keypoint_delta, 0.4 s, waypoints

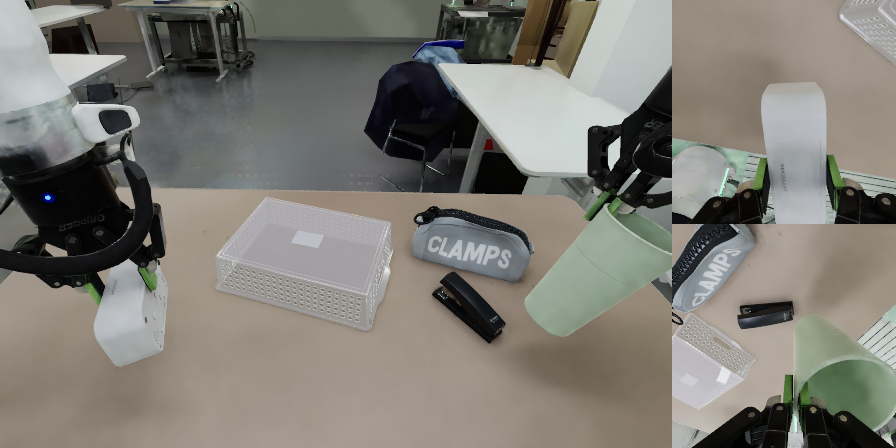R 315 238 326, -28 96 -8, 47 7 -88, 4. L -244 324 279, 13 99 -7, 93 -10 35, 48. Camera 484, 1 62 78, 100 -2 0

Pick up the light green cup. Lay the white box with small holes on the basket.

R498499504492497495489497503 L513480533483498479566491492
